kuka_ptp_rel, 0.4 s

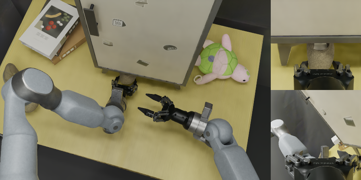R joints -42 47 -16 92 74 -21 -46, 444 23 255, 16 99 2, 77 -11 -63, 101. L joints 166 65 -72 -92 -119 -34 -50, 606 127 34, 83 2 -56, 2 -100 0, 71. Camera 102 -41 1283, 34 9 -94, 25 -97 0

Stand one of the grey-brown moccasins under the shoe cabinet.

R: PTP_REL {A1 1.01, A2 -0.70, A3 -1.56, A4 0.00, A5 0.96, A6 0.92, A7 0.26}
R: GRIP(101.8)
L: PTP_REL {A1 0.19, A2 0.34, A3 -0.13, A4 1.25, A5 -0.79, A6 0.43, A7 0.77}
L: GRIP(91.1)
